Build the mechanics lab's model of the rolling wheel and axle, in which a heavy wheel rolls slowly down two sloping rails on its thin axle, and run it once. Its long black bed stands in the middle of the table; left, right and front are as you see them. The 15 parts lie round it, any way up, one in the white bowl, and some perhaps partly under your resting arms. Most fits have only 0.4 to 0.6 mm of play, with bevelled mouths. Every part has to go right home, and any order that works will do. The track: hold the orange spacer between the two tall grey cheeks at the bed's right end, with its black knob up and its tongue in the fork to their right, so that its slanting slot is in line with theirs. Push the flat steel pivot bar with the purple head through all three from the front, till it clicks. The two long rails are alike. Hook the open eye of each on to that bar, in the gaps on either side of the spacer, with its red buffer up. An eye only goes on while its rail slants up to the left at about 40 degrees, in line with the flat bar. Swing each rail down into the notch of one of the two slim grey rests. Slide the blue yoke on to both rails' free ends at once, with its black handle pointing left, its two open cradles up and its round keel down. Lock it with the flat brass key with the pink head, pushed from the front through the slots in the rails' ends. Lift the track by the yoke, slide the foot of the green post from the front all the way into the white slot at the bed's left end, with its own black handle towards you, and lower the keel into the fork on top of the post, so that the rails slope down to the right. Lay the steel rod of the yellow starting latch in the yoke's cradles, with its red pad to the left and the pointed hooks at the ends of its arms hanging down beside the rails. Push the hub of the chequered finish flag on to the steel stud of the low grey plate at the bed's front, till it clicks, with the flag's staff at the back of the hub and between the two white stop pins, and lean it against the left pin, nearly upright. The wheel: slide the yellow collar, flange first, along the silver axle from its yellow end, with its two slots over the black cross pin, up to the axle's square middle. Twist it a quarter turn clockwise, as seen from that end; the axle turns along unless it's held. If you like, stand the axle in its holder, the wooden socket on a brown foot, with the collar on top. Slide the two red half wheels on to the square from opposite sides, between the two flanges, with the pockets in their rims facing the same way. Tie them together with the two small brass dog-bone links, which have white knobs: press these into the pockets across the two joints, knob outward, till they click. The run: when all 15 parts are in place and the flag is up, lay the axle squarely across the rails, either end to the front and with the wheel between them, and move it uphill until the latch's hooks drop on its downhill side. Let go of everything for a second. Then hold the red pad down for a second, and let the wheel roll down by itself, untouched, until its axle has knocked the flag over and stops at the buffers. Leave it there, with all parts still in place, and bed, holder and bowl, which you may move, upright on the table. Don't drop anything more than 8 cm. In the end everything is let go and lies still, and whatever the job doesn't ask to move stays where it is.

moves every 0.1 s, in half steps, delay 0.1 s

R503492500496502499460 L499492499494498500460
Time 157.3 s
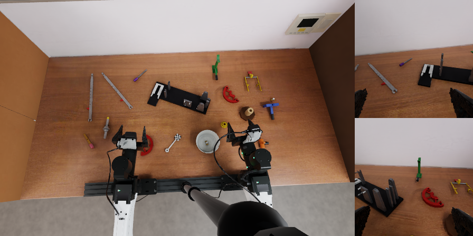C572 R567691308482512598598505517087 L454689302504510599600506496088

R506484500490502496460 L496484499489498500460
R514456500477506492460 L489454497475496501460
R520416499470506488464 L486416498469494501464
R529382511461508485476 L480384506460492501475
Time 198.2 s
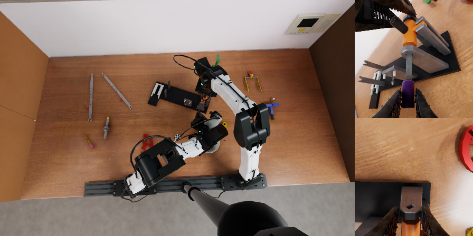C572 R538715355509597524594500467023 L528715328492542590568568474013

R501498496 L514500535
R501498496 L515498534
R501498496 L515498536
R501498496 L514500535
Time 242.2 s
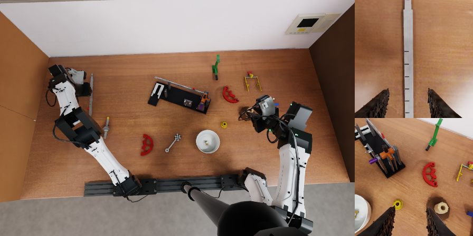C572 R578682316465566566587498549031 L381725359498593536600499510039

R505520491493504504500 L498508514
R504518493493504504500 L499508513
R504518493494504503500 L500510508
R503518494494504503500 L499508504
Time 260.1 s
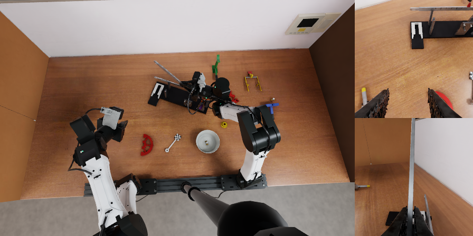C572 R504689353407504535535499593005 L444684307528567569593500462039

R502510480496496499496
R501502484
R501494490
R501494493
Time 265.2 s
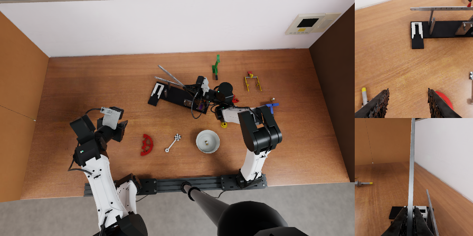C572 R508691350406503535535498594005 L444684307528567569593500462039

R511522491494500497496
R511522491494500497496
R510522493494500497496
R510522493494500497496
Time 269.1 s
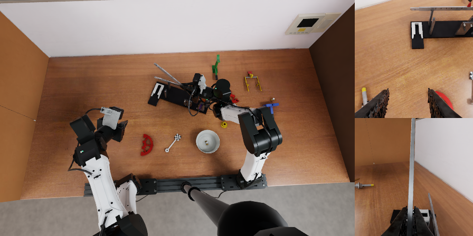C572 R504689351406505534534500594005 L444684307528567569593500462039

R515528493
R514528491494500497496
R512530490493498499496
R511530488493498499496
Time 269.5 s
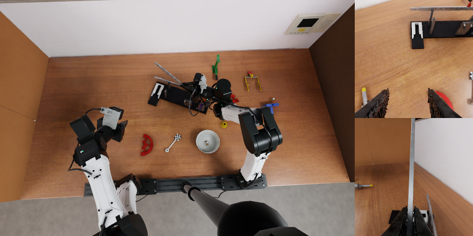C572 R505688351406504535535499594005 L444684307528567569593500462039

R511530488493498499496
R512534490491498497496
R510528493494498497496
R504522496
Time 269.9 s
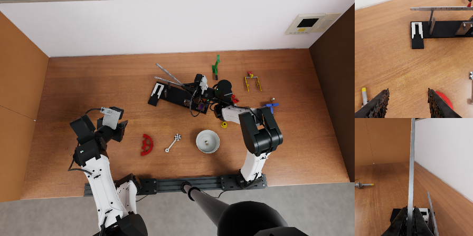C572 R506690350406505534534500594005 L444684307528567569593500462039

R500518497
R499514499
R500512500
R500508500
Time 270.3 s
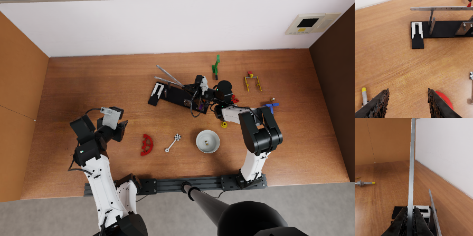C572 R506691350406505533534501594005 L444684307528567569593500462039

hold
hold
hold
hold
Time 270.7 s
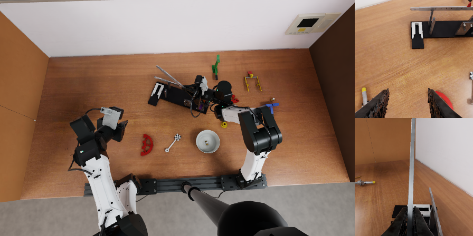C572 R506692350406506533534501594005 L444684307528567569593500462039

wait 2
R501500501
R503504500
R504506498
R507508498
R508508497
R508506497
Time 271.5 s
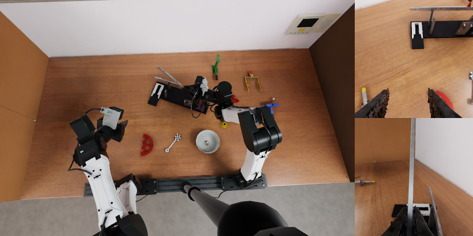C572 R507693350406505534534501594005 L444684307528567569593500462039

R506506497
R506506497
R506506497
R507506498
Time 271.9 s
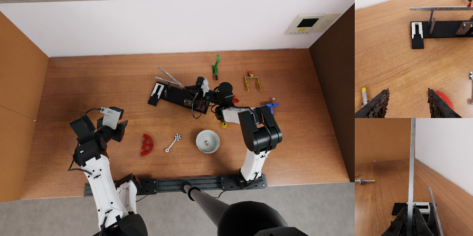C572 R508694349406505534534501594005 L444684307528567569593500462039

R506506497
R504504498
R501504499
hold
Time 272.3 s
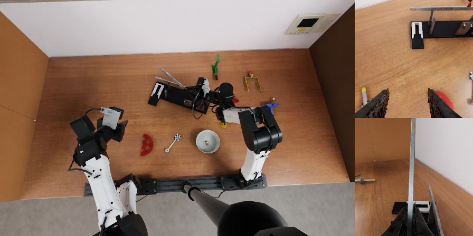C572 R509694349406505534534501594005 L444684307528567569593500462039

hold
R501504499
R503504497
R506504497
R506504497501502499496
R507504496
R507504496
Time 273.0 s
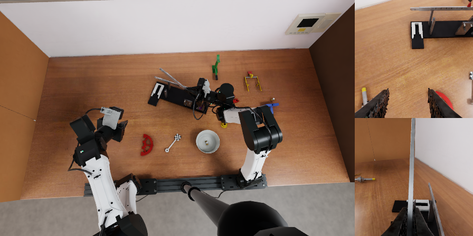C572 R510695348406506534534500594005 L444684307528567569593500462039

R506502497
R504500498501500501496
R504500498
hold
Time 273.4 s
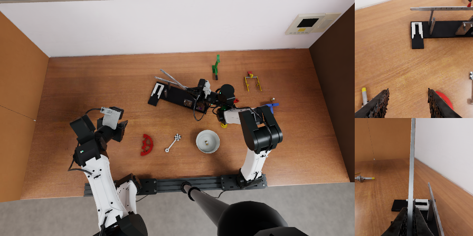C572 R510695348406505534534499594005 L444684307528567569593500462039

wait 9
R500502500499502499496
R497504500
R496506502497504494496
R494508503497504492496
R493508502497504489496
R492508503498502487496
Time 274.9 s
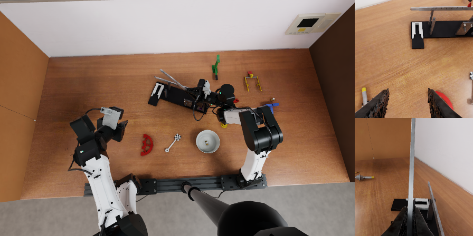C572 R510696348407508535535499594005 L444684307528567569593500462039

R489510503500502486496
R489510503500502486496
R489510503500502486496
R489510503498502484496
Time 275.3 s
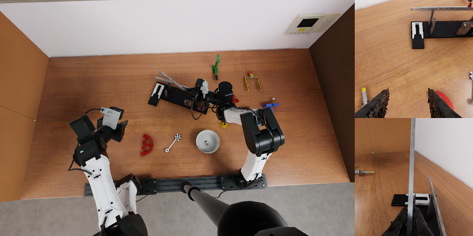C572 R509698348407515534535499594005 L444684307528567569593500462039

R487512505498502482496
R487514505498502482496
R487516505498502479496
R485518505498502476496
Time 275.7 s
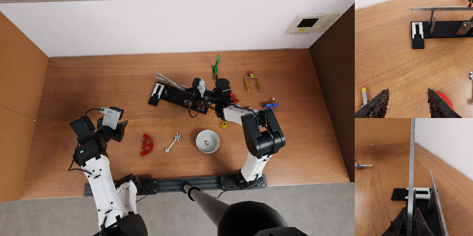C572 R507700349409524533534500594005 L444684307528567569593500462039

R485520505498502473496
R483524506498502473496
R483524506498502470496
R483526506496502469496
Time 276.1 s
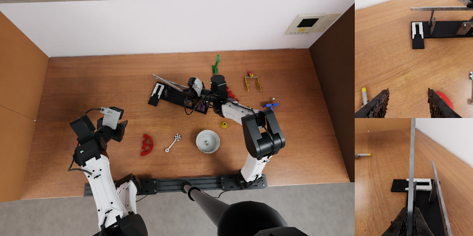C572 R506704350413538532534501594005 L444684307528567569593500462039

R483528506496502469496
R483528506498500470496
R483528509498500470496
R485528507498500470496
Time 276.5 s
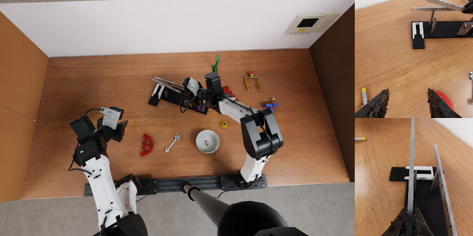C572 R505709350420552529535501594005 L444684307528567569593500462039

R487520507499500477496
R489518509501500479496
R487518507501498479496
R487518507501498479496
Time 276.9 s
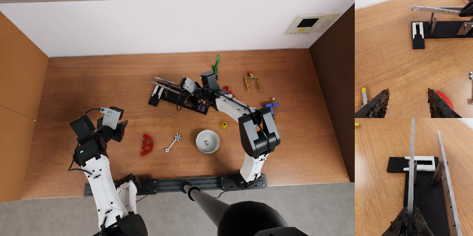C572 R504712350426561527535501594005 L444684307528567569593500462039

R489518506501498479496
R489518506501498479496
R489512506502498483496
R489508506502498486496
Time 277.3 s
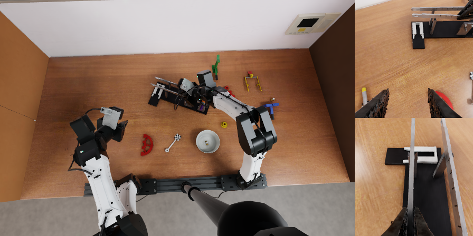C572 R504715350431568525535501594005 L444684307528567569593500462039

R489506506504498487496
R489504506504498490496
R489502506504496493496
R489500503504496493496
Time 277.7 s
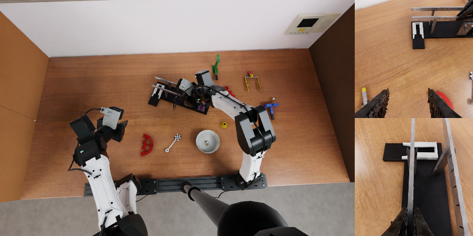C572 R504716350434570525536501593005 L444684307528567569593500462039

R489500503506496494496
R489500503506496494496
R489500503504496496496
R492498503504498496496
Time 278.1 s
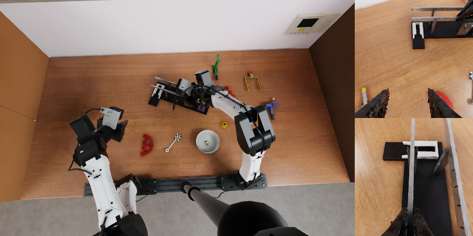C572 R504717350434571525535500594005 L444684307528567569593500462039

R493496504
R496496504
R494496503
R496496504
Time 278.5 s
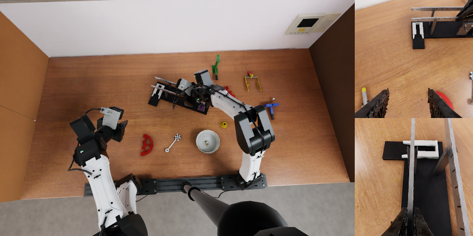C572 R504717350435572524535500594005 L444684307528567569593500462039

R496496504
R496496504
R496498504
R499498501
R500500500500500500496
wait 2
R500500500500500500528
R500500500500500500528
R500498500499500501518
R497490497
R497490497
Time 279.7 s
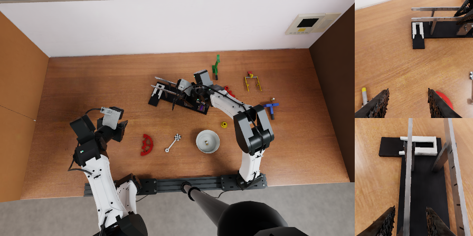C572 R505718351437573526536498593031 L444684307528567569593500462039

R496490496
R497490497
R497490497
R497492497
R499492499
R500492500
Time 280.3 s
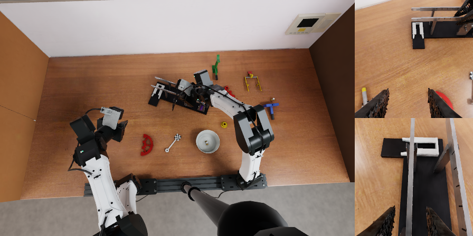C572 R504718350436573524535500594031 L444684307528567569593500462039

R499494501
R500494503
R501494501
R500494503
R500496500
R500496500
R500496500
R500496500
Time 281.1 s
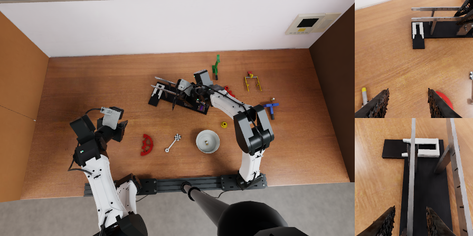C572 R504718350435572524535500594031 L444684307528567569593500462039

R500496500
R501496501
R501496501
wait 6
R506498500
R510494498
R521480492
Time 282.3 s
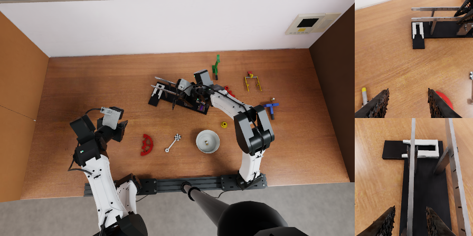C572 R504717350435572524535500594031 L444684307528567569593500462039

R532468486
R544458495501502499500
R550456500500504497500
R554456513497508494500
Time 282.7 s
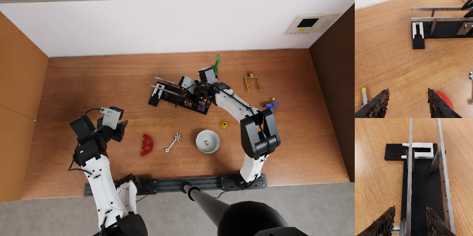C572 R511708349437573525538501592031 L444684307528567569593500462039

R556444528497512492500
R569420546498518490500
R583404552498522487500
R618430559498532482540
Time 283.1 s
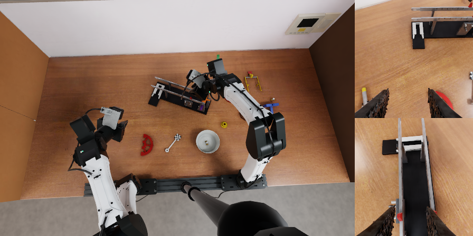C572 R520698353442578525546506589031 L444684307528567569593500462039

R645464563494538478540
R664514554487544473531
R671544549482544472513
R672574536475544471506
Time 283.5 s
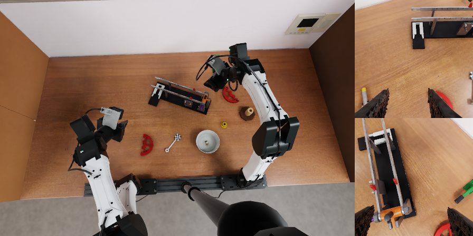C572 R545689361456583534565504576083 L444684307528567569593500462039

R675586525470544471500
R676584510468544473500
R675576501470544474500
R675572487468544475500
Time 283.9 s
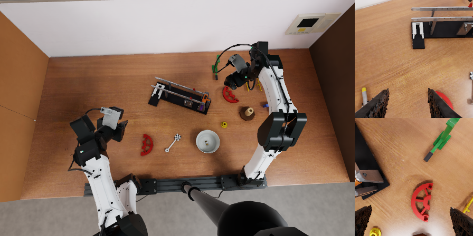C572 R572698362474592529582505557083 L444684307528567569593500462039

R676570477467544477500
R674570461464544477500
R673568452464544477500
R660564442464540480500
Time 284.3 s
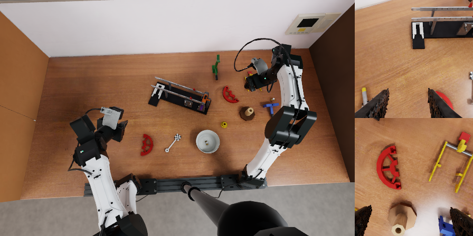C572 R600703357489598519594504535083 L444684307528567569593500462039

R648562437464536483500
R624560439467530485500
R607558442470526488500
R578566453476520491500
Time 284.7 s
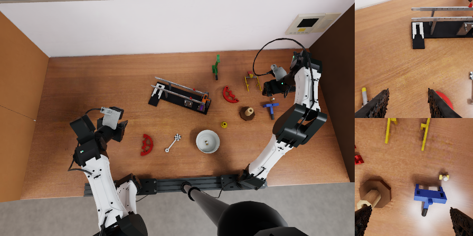C572 R622708346498600506599501515083 L444684307528567569593500462039

R558572465480514492500
R532578472482508496500
R515590476482504499500
R506586476482502502500
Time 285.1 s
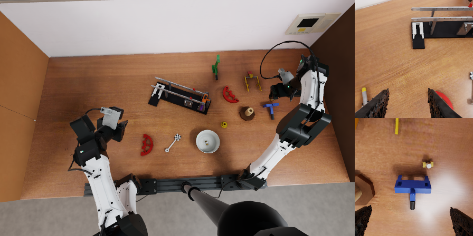C572 R627713345500600505599499512083 L444684307528567569593500462039

R504574476482502502500
R505560477483502500500
R504554479484502502500
R504554479484502502500
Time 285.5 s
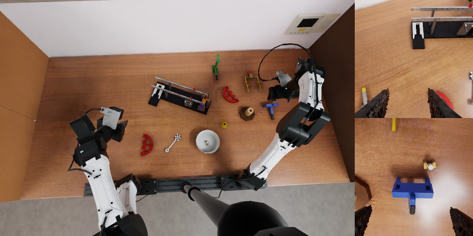C572 R627715345500600504599499511083 L444684307528567569593500462039

R504554479484502502500
R504554479484502502500
R504554479484502502500
R502544480486502500500
R504524487493500499500
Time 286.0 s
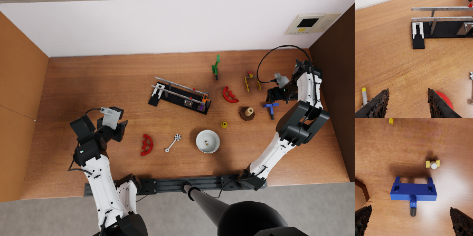C572 R627721343499600498599501511083 L444684307528567569593500462039

R504504496
R503498500
hold
hold
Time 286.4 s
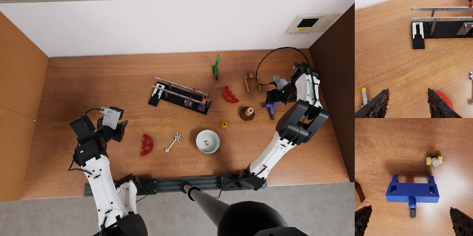C572 R627722342500600497599500511083 L444684307528567569593500462039

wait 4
R500502500
R501508501
R501522499
R501530499
R500530494
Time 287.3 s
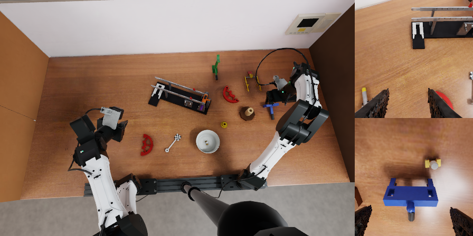C572 R628724343501600499599499511083 L444684307528567569593500462039

R498530496
R498530496
R498532496
R498532493
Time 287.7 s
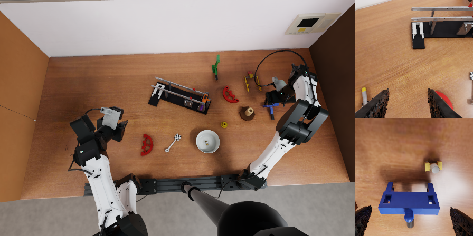C572 R628727343501600499599499511083 L444684307528567569593500462039

R497530494
R497528494
R497528494
R497522494
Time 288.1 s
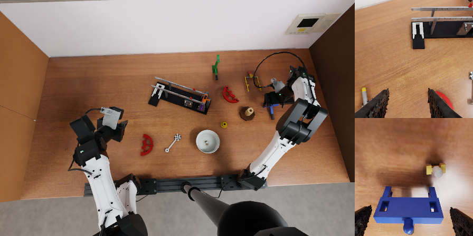C572 R628730343501600499599499511083 L444684307528567569593500462039

R497518494
R498514496
R498512496
R498512496
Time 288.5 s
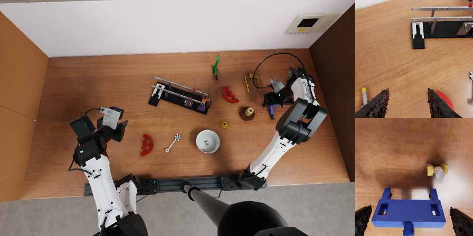C572 R628731343501600499599500511083 L444684307528567569593500462039

R498510496
R499506499
hold
hold
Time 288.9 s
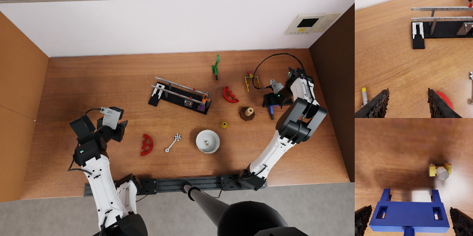C572 R628732342500600498599500511083 L444684307528567569593500462039

hold
hold
R500500500500500500460
R500500500500500500460
R500500500500500500460
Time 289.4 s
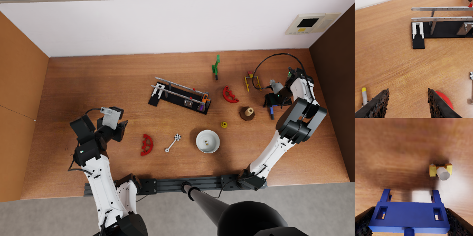C572 R628732342500600498599500511068 L444684307528567569593500462039

R500500500500500500460
R500500500500500500460
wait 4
R500494500 L506496514501502496500
R500488500 L511494529503504491500
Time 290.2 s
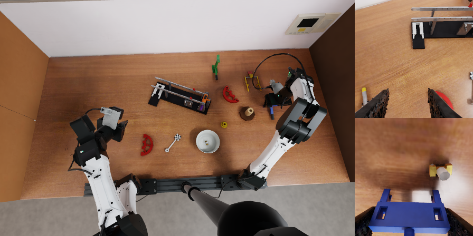C572 R628732342500600498599500511068 L444684308527567569593501462039

R500472500 L524486567505508480500
R501456501 L541476599506514470500
R486442523507502498490 L564468624507518460500
R476430552517504497490 L581466635507520455500
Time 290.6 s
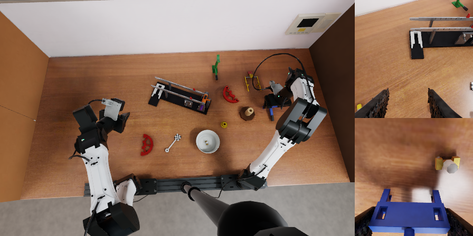C572 R627730341499600495599502511068 L449683325540560569589492455039

R457430575527508498490 L601478629501522449500
R434434587530510501490 L611486622496524446500
R412434596536512506490 L624500607490526447500
R407426607541514509490 L633506598489528448500
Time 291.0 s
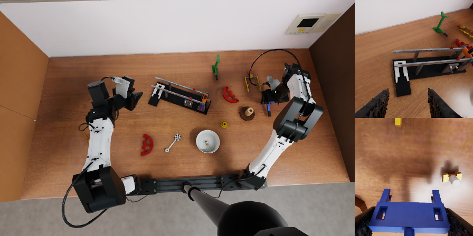C572 R619728349499600500600501509068 L463683345559548565580477445039

R399420603541516512490 L635514579485528452500
R394412600540518516490 L632520564482528455500
R379406598542518520490 L616520546482524464500
R367400600543516524490 L603520534482522469500
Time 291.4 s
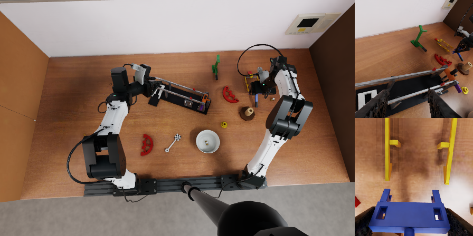C572 R604726362494599514600505505068 L484688357576537553564459436039

R354396593542516529490 L586516526485516478500
R347392586540514533490 L574512526490512485500
R338386575538514539490 L560510524493506490500
R332380567535512542490 L550506526496504493500
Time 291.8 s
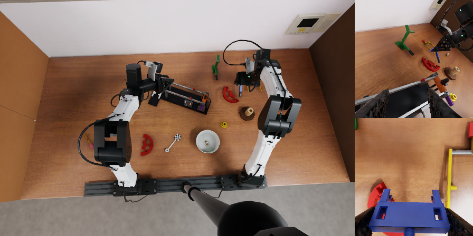C572 R578720375483594530598518502068 L497691361583533545556450434039

R327374554532510544490 L535504522
R327372546530508547490 L522504521
R328368533525506549490 L513502515
R329366523521504550490 L510502515
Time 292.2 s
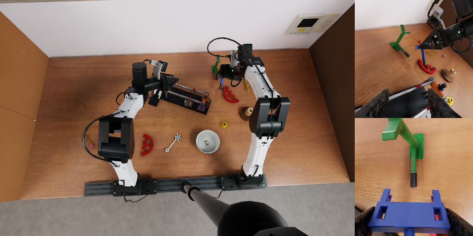C572 R556713380469587539594533502068 L500692362584532544554448434040

R335366511520502549490 L509500514
R339364501517500549490 L509502514
R358370492512498545490 L507502515
R375376489511496541490 L507502515
